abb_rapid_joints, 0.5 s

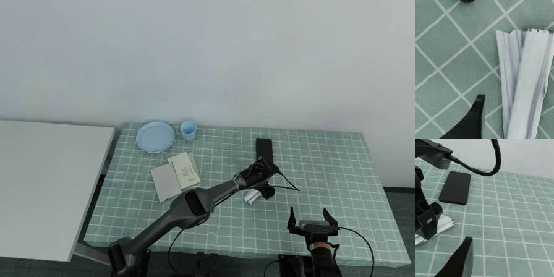R joints 0 1 -1 -11 24 -3, 168 -313 160, 95 -10 -31, -5 -99 16, 100. L joints -58 148 -138 2 74 -19, 296 -170 47, 14 -15 -98, -67 -74 1, 80. Camera -86 45 964, 56 0 -83, 4 -100 3
T_ROB_R: MoveAbsJ [0.2,1.2,-0.6,-10.7,24.5,-2.9], vmax, fine, tool0;
T_ROB_R: g_MoveTo 99.8;
T_ROB_L: MoveAbsJ [-57.6,148.2,-137.5,2.3,73.9,-19.1], vmax, fine, tool0;
T_ROB_L: g_MoveTo 79.9;

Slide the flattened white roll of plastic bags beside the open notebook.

T_ROB_L: MoveAbsJ [-57.9,149.8,-135.1,2.3,72.8,-19.4], vmax, fine, tool0;
T_ROB_L: g_MoveTo 79.7;
